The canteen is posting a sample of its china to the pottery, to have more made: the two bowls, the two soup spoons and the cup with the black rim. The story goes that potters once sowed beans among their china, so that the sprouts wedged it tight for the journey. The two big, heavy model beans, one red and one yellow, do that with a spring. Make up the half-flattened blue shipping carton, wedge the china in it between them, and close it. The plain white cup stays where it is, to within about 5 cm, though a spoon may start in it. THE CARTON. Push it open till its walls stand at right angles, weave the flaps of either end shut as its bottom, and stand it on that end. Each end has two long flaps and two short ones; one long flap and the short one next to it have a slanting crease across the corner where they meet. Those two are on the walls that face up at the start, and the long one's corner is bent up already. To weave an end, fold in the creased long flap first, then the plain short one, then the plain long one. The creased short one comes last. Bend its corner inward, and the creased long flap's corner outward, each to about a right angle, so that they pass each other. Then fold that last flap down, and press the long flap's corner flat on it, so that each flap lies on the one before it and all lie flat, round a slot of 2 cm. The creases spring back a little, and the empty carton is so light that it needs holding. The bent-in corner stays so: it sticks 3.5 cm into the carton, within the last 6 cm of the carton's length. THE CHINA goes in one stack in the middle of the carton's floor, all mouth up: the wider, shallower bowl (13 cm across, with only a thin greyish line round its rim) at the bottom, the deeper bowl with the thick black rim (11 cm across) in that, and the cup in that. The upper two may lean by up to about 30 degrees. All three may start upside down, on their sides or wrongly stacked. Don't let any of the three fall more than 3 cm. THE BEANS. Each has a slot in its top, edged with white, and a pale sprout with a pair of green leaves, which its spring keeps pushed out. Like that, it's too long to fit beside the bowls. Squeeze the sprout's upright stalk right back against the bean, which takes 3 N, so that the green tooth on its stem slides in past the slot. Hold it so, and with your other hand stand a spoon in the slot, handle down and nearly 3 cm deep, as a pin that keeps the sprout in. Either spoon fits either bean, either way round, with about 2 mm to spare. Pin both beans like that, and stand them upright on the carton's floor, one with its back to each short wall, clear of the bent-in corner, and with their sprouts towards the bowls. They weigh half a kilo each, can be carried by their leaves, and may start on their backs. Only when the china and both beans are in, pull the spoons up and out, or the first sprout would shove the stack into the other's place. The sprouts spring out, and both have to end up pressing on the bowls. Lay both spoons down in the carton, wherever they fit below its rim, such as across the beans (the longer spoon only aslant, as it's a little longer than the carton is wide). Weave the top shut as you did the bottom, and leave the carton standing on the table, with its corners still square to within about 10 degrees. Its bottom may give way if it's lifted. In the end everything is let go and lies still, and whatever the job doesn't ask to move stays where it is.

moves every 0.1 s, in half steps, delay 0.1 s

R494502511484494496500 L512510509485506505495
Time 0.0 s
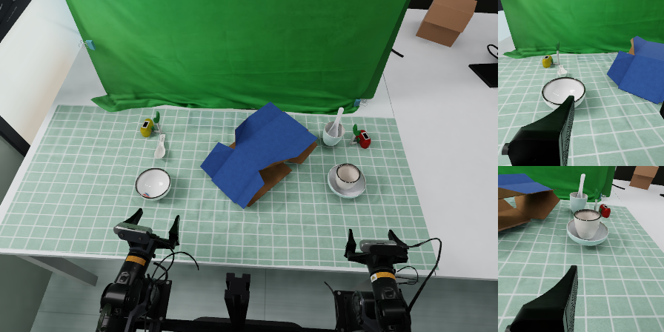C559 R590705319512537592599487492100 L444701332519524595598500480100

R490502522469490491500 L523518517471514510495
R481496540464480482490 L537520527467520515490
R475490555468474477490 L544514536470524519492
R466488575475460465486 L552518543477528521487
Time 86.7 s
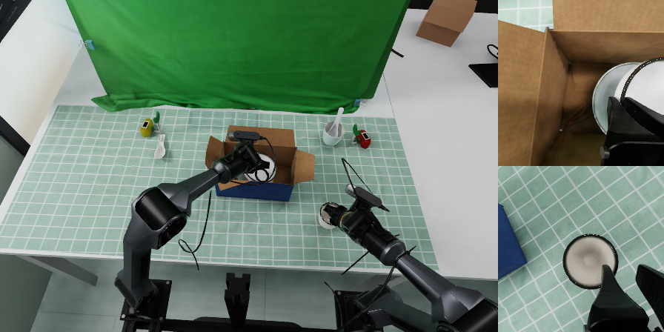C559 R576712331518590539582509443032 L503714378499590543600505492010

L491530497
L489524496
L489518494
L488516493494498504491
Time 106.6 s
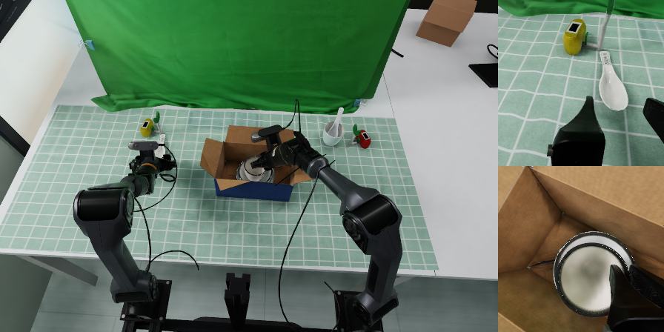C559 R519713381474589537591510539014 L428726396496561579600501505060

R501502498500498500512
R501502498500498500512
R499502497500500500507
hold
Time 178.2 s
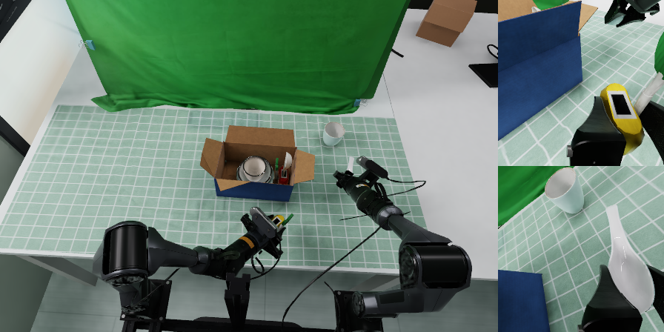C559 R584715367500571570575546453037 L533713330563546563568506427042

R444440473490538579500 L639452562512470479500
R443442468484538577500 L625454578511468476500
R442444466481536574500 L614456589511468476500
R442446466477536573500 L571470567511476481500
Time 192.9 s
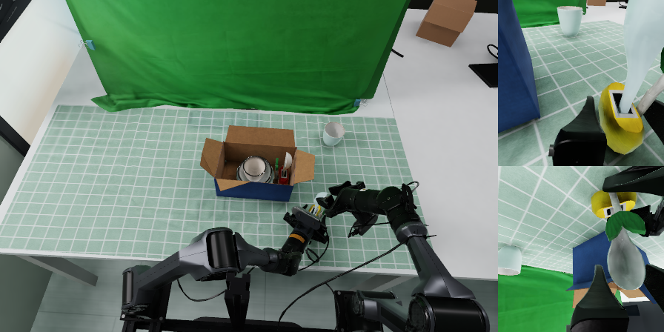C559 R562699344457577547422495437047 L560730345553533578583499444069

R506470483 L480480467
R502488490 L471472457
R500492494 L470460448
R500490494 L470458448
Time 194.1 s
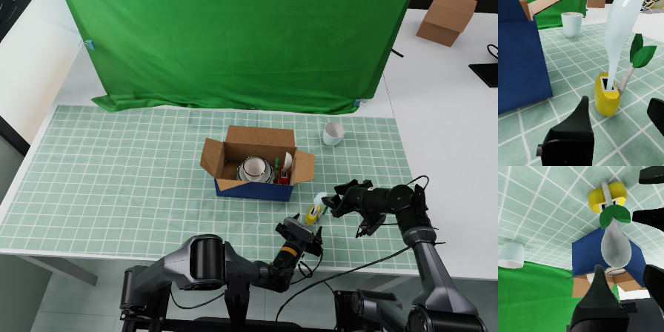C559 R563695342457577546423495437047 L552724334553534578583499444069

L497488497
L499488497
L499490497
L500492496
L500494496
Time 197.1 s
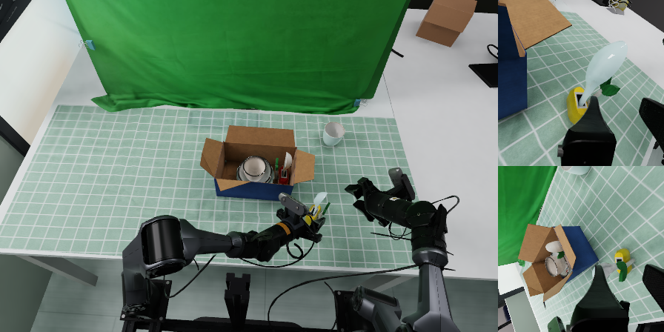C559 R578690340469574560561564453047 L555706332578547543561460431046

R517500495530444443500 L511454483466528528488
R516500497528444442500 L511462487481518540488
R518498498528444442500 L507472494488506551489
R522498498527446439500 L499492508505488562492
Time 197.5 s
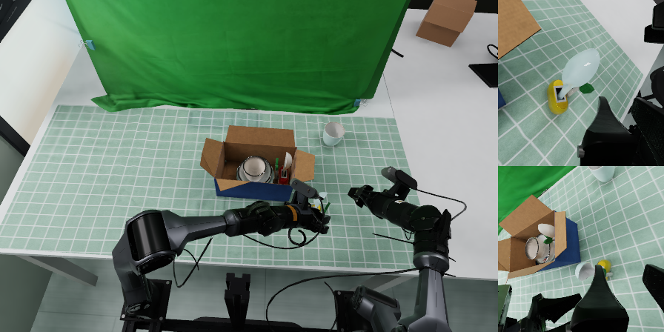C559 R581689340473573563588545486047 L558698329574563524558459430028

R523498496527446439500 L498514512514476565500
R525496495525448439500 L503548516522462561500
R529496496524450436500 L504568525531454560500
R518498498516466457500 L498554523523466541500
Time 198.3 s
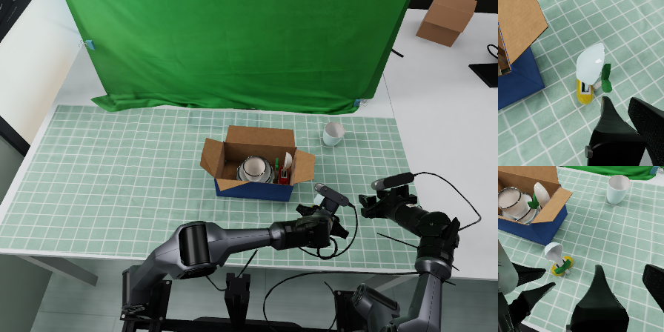C559 R587687339481571568596501526047 L560706331534581547582498443025

R496504500 L495500509
R496504500 L495502509
R496506500 L495502509
R496506500 L495502509
R496504500 L495502509
R497504501 L495502509
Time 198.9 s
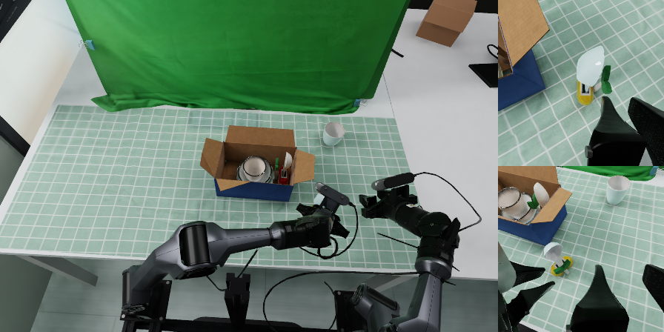C559 R587687339481571568596501527047 L560706332534581547583499444025

R497504501 L495500507
R496504500 L496500505
R496504500 L497500503
R496504500 L499500504
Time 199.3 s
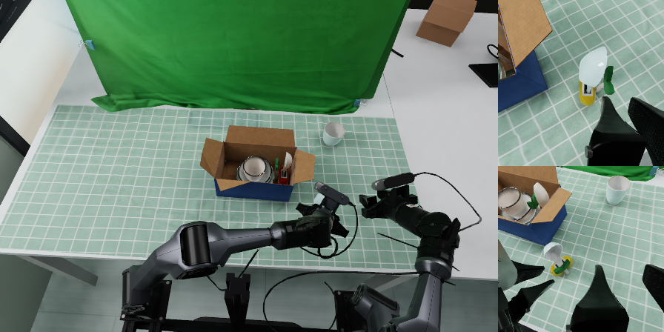C559 R587687339480571568596501527047 L560706332533581548583500444025

R496504500 L499500504
R496504500 L497500503
R496504500 L497500503
R497504501 L497500503
L497500503
L497500503
hold
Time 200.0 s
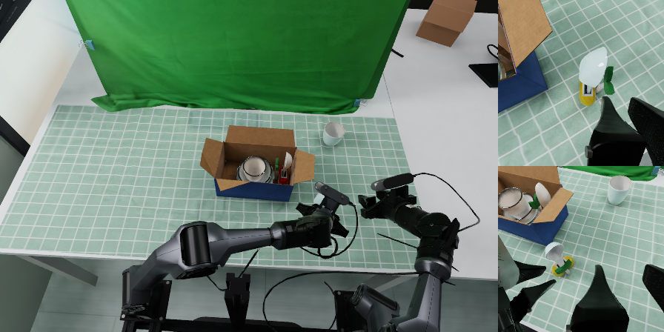C559 R586687338480571568596502527047 L560706332533581548583500444025

hold
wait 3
L504510506
L508518512
L512524513
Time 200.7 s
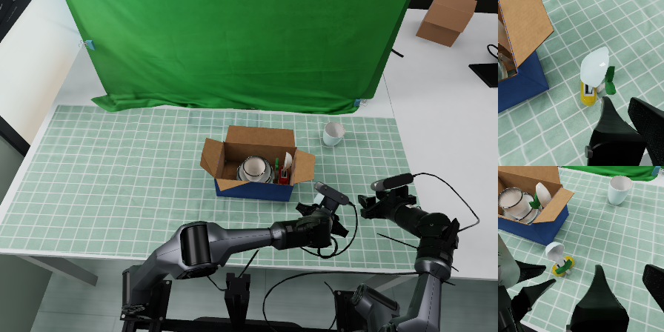C559 R586687338479571568596502527047 L559707332532581549583501444025

L517526517
L521524518
L522522517
L522520517
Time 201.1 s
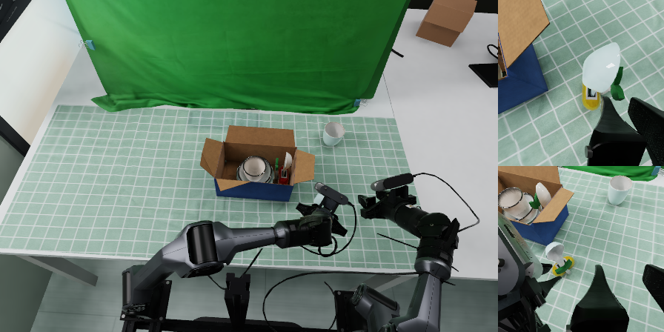C559 R586687338479571568596502527047 L561712335530582549583502445025

L522520517
L519512511
L514504507
L512498502
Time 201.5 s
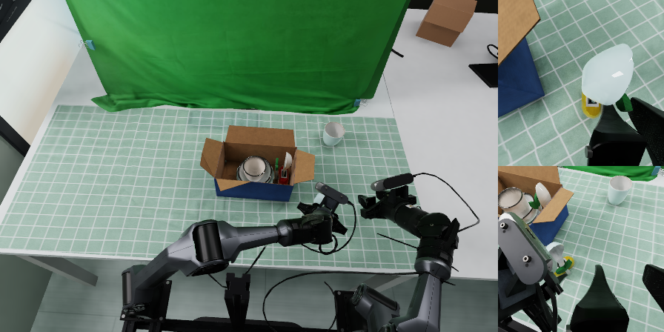C559 R586687338480571568596502527047 L562716337530582549583502445025

L510496502
L510496502
L510496502
L510496502
L510496502
L510496502
L510496502
L508496501
L506498500
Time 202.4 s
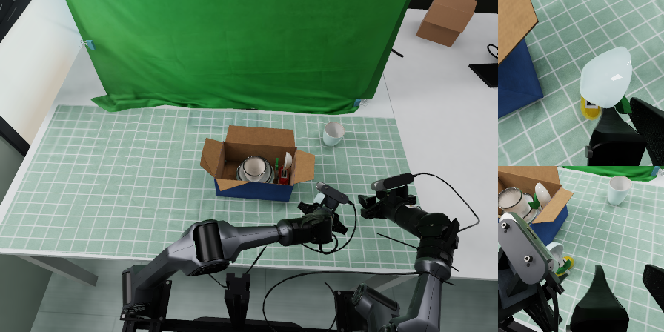C559 R586687339480571568596502527047 L563715337531582549583501445025

L504498500
hold
hold
L502500501501500498491
L499500502501500498491
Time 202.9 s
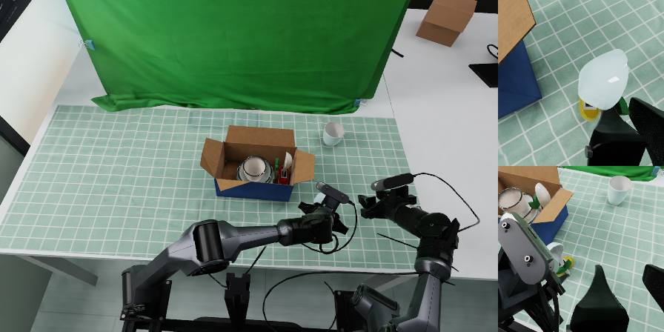C559 R586687339480571568596502527047 L563715337532581549583501444020

L499500502501500498480
L497500501500500500484
L498502499498500499494
L498502499498502499494
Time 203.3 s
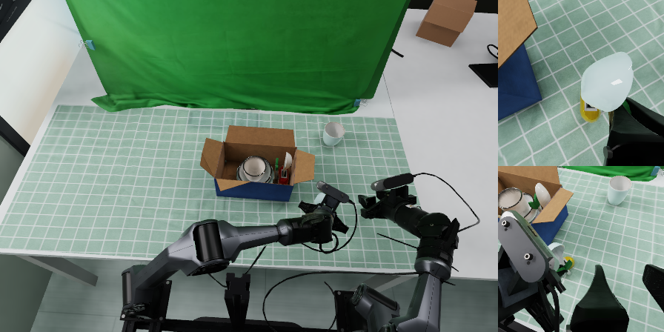C559 R586687339480571568596502527047 L563715338532581549583500445007

L498502499498500499494
L496484499
L496468499
L496470499
L497472497
L499474497
L500474500
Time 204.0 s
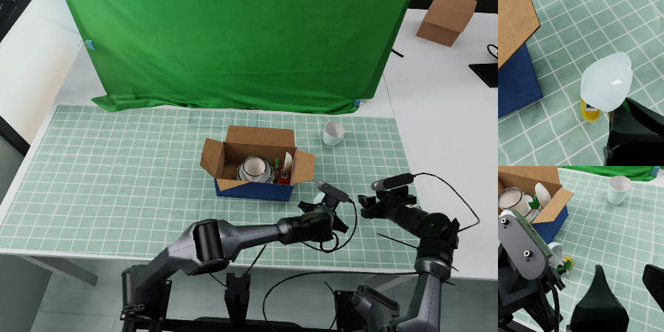C559 R586687339480571568596502527047 L563715338531582548584500445007

L500474500
L500474500
L500474500
L500474500
L500474500
L500476500
L502476501
L502478501
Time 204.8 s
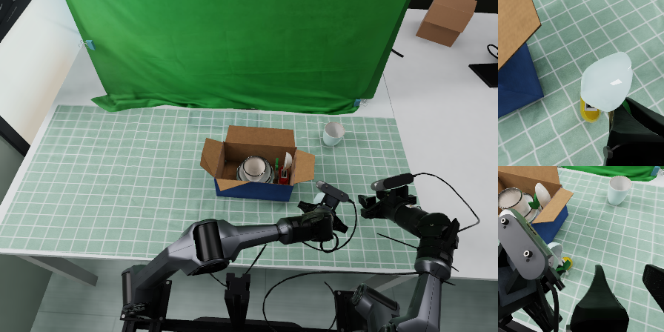C559 R586687339480571568596502527047 L562715337530583548584501445007

L504478501
L504478501
L504478501
L504478501
L504478501
L504478501
L504478501
L504478501
L504480501
L504482501
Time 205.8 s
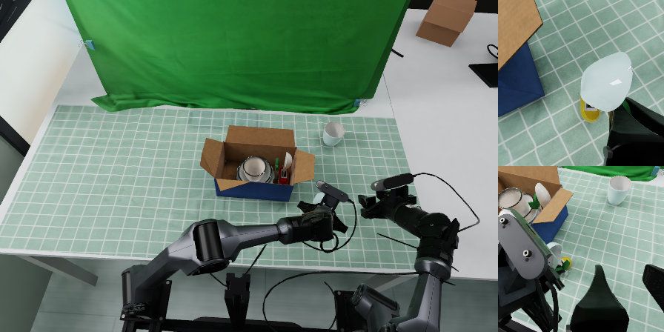C559 R587687339480571568596502527047 L562714337530583547584501446007

L506482502
L506488502
L504490501
L504492501
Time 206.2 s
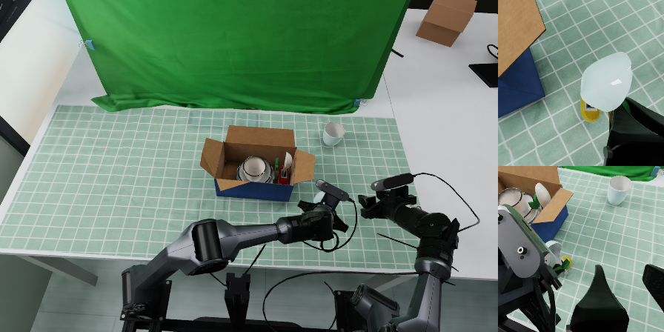C559 R587687339480571568596502527047 L562713337531582548584500446007

L504492501
L503494503
L503492503
L503492503
L504494501
L504492501
L504492501
L504494501
L504492501
L481448493503504492494
L459402483504504489494
L443370481506504483494
L439358482508504479494
L433364484508504477494
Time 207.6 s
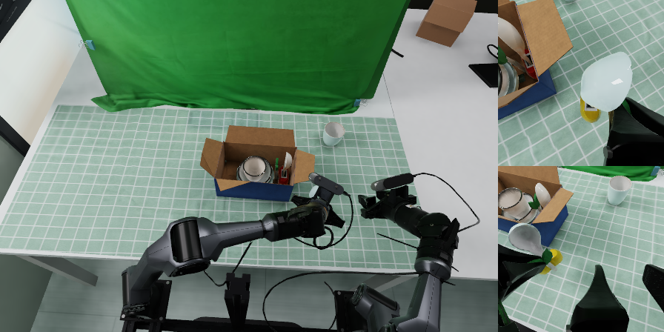C559 R587687339480571568596502527047 L554694336538578549583494445007

L432374488508502477494
L430380498506500477494
L430380506507498475494
L427380518510494474494
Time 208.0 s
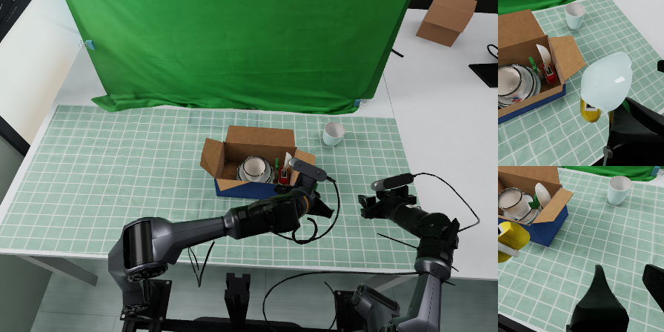C559 R587687339480571568596502527047 L542671334548571552582485445007

L422382531510490474494
L419392547512486474494
L416398559513484477494
L414418577511478481494
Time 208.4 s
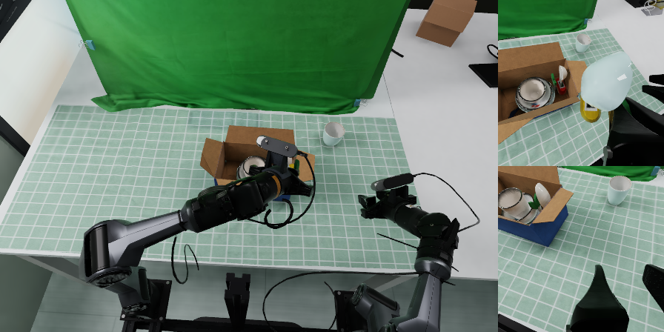C559 R587687339480571568596502527047 L529654340552562559584476451007

L414432590512474485494
L417462604509468493494
L420486613506466500494
L429528610498470510494
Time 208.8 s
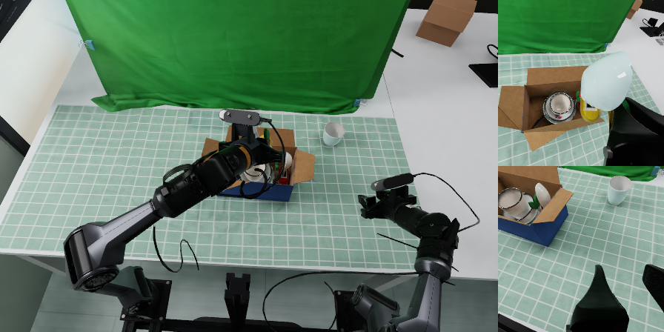C559 R587687339480571568596502527047 L509645357540558571591474469007

L441562606494472517494
L460602590485480524494
L473630578480484527494
L483650558474490531494
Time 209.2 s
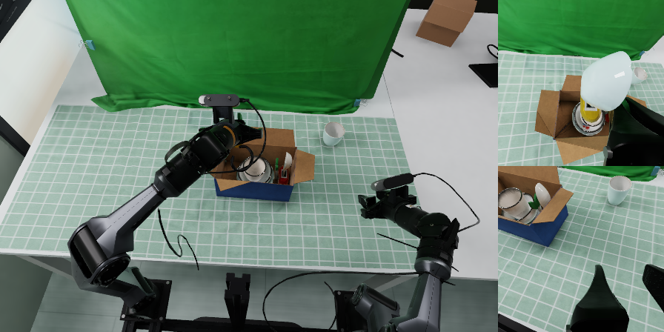C559 R587687339480571568596502527047 L497657372521567571598484486007

L490660543471492532494
L498612527482498521494
L505562517492500510494
L509522510
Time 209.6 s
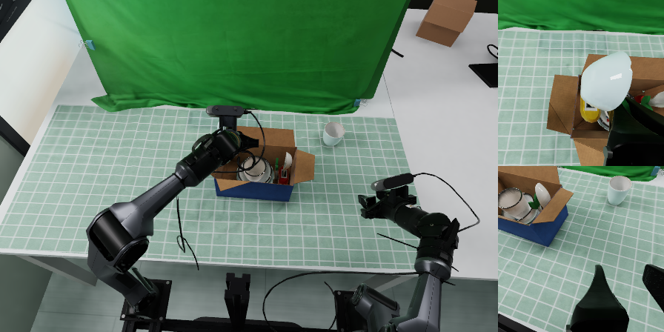C559 R587687339480571568596502527047 L494677376508578562600497492007

L511506510
L511504510
L511504510
L511504510
L511504510
L511504510
L511504510
L508506507
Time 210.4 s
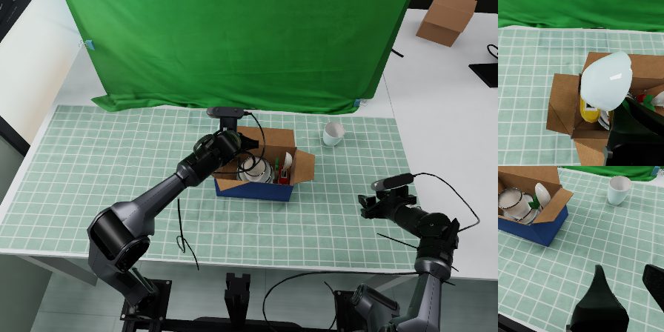C559 R587687339480571568596502527047 L495676376509577563599496491007

L504506506
L500504504
L500504504
L500504504
L501504503
L500504504
L500504504
L501504503
L500504504
L500504504
L501504503
L502518507496500505494
L502532511491500507494
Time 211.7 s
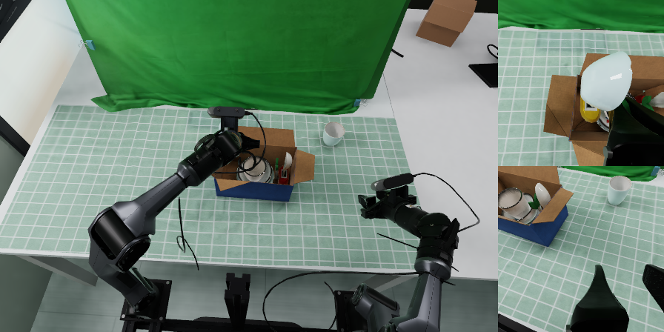C559 R587687339480571568596502527047 L496677376509578562599496491007

L501540513488502508494
L500542513488502510494
L497550508491500507494
L497556503494500504494
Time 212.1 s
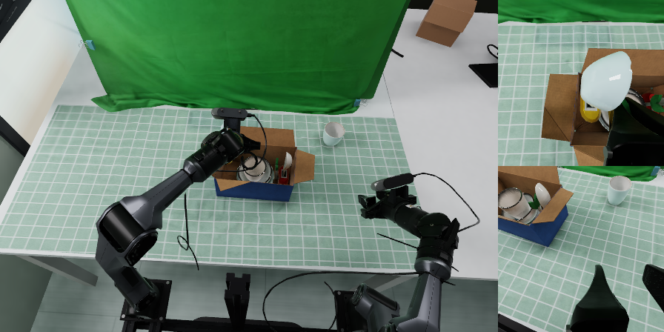C559 R587687339480571568596502527047 L496684379506581558599500490007

L496566500
L495572502
L494572504
L494570504
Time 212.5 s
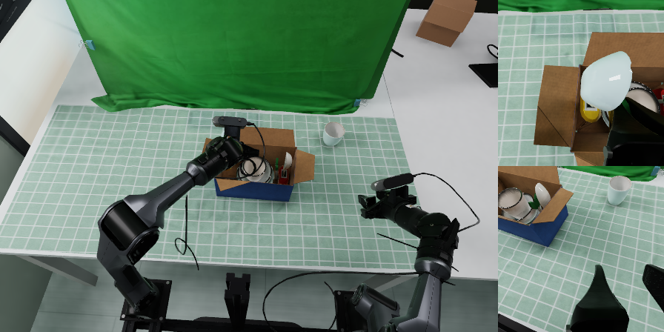C559 R587687339480571568596502527047 L495694378506582557599500489007

L496564505
L497558503
L497554503
L497554501
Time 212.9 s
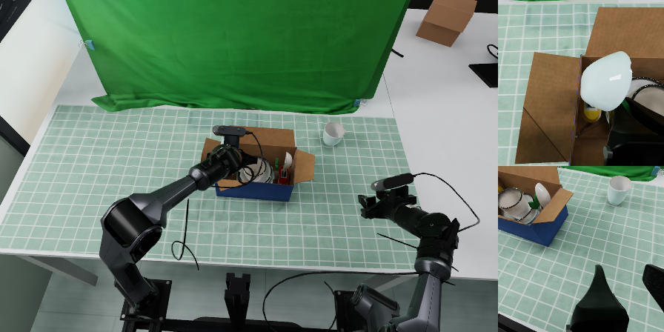C559 R587687339480571568596502527047 L495703379506582558599500489007

L496554500
L496556500
L496548500
L494540500
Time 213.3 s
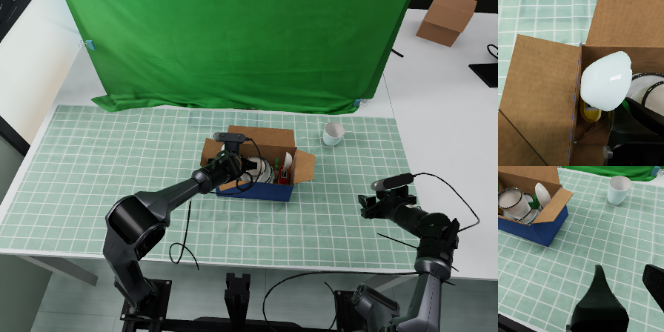C559 R587687339480571568596502527047 L495711379507581558599500489007

L494534500
L492532497
L492534497
L491536497
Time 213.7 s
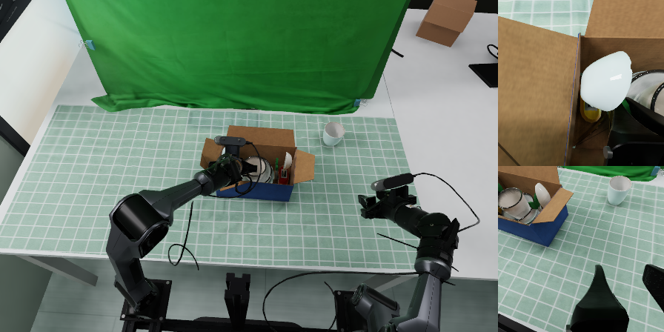C559 R587687339480571568596502527047 L496713380507580559599499489007

L491534497495498502494
L489532494494496504494
L488532491492496504494
L488532491492496504494
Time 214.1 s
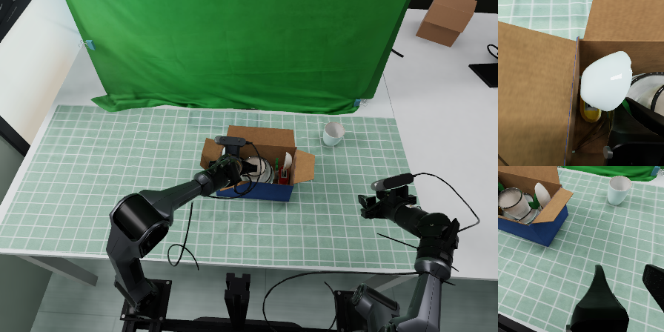C559 R587687339480571568596502527047 L496713380508579560599499488007

L488532491492496505494
L489532490492496505494
L489532490492496505494
L488532491492496505494
L488532491492496505494
L488532491492496505494
L489532490492496505494
L489532490492496505494
L488530491492496504494
R468482516495510524500 L488530491494496504514
R438464530493522548500 L488530491493498506500
R414458543484528567500 L489530490492496505510
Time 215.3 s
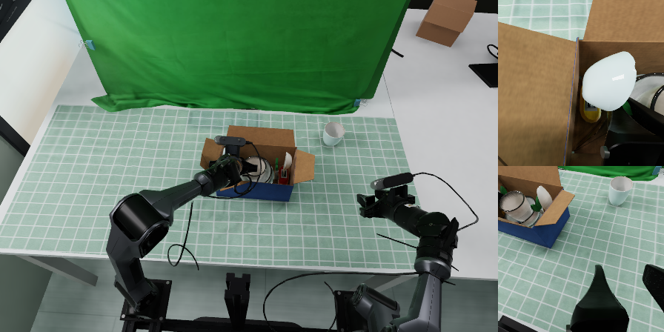C559 R582685340475569568597512523047 L496713381509579561599498488019

R407464549477530575500 L485534488491496507500
R402474551468528574505 L483516483491494507500
R400480552463528572505 L482496479490494505500
R400484552456530567500 L481480476489494507500
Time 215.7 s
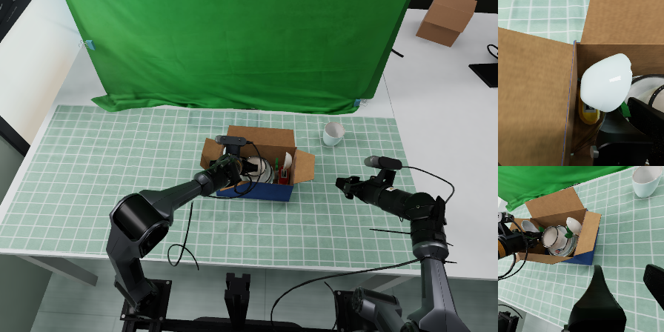C559 R566682348457568560585552502052 L497712381510579561599498487019

R400486552453530564500 L482468474492494505500
R400488552450532560500 L481454472491492507500
R400492552449534558500 L481444470489494507500
R398496552446536555500 L485436467489494507500
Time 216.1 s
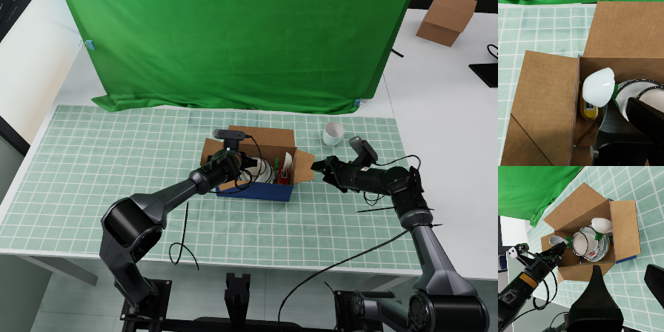C559 R550682357444567549561573470052 L496701380508578562599499488019

R398498552445538552500 L485436465489496507500
R398500552441538549505 L486438463487496506500
R398502550440540546505 L489438462487496506500
R397506549441540544500 L464460453480512508500
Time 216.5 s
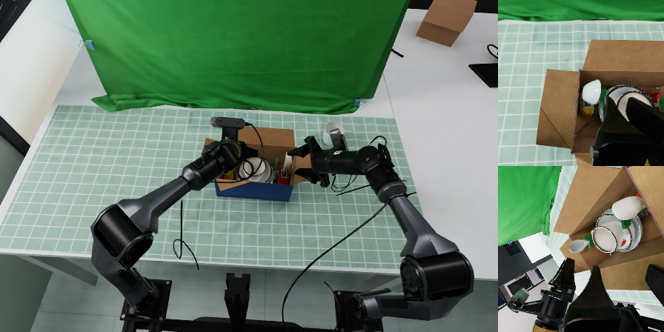C559 R533684365436566539531569435056 L495685377508578562599498489019

R397508547440542542500 L442484444473530509500
R397512549440542542500 L422508439471542509500
R399516548439542539500 L412528438469544508500
R399522548437544538500 L411544435472542507500
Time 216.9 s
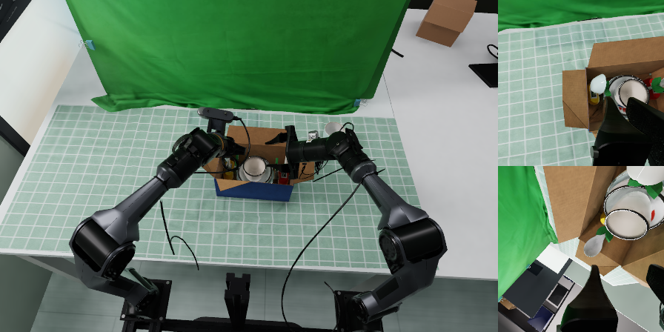C559 R516688373430564533499545411056 L484677371518582555595499470019

R397526547436544536500 L414548434476542502500
R398540545434544533500 L412550433482536498500
R399550542435542531500 L412548433488532493500
R433534526456528522500 L412546433496522488500
